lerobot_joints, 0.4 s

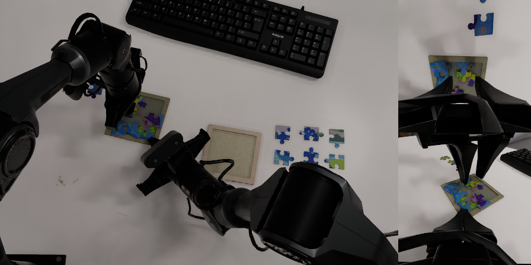R joints 65 129 -48 26 -46 -8, 270 95 14, 62 61 -50, 70 -72 0, 0. L joints -24 119 -76 -1 52 -102, 348 149 32, -2 -1 -100, 98 -21 -2, 39. Camera 7 -9 852, 33 2 -94, 3 -100 -1
{"right_j1.pos": 64.5, "right_j2.pos": 128.5, "right_j3.pos": -47.8, "right_j4.pos": 25.7, "right_j5.pos": -45.8, "right_j6.pos": -8.5, "right_grip.pos": 0, "left_j1.pos": -24.4, "left_j2.pos": 119.0, "left_j3.pos": -76.0, "left_j4.pos": -1.5, "left_j5.pos": 52.4, "left_j6.pos": -101.7, "left_grip.pos": 39}

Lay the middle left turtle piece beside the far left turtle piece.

{"right_j1.pos": 64.5, "right_j2.pos": 128.5, "right_j3.pos": -47.8, "right_j4.pos": 25.7, "right_j5.pos": -45.8, "right_j6.pos": -8.5, "right_grip.pos": 0, "left_j1.pos": -24.8, "left_j2.pos": 120.6, "left_j3.pos": -74.1, "left_j4.pos": -0.9, "left_j5.pos": 48.8, "left_j6.pos": -101.1, "left_grip.pos": 39}
